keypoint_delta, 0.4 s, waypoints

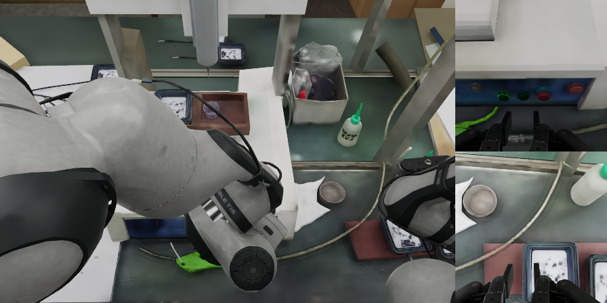R 442 811 364, -2 97 24, 100 0 10, 29. L 38 832 305, 0 88 47, 100 0 -1, 31. Camera 947, 0 83 56, 100 0 0

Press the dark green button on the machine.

R500500500496500500505500500 L500474484557500499441499501
